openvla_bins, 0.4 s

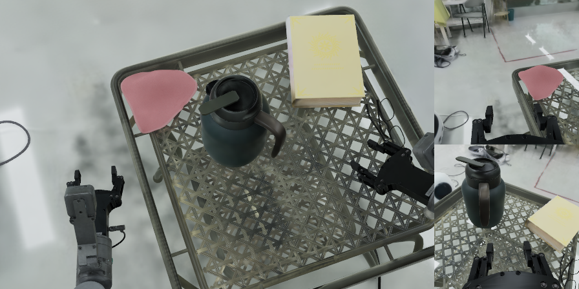R 267 23 976, -66 -43 61, 66 -73 20, 44. L -223 60 1011, -12 -77 62, 99 -12 5, 59. Camera 1122, 0 -40 -92

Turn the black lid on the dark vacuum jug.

94 107 110 118 140 71 158 175 135 126 130 136 147 211
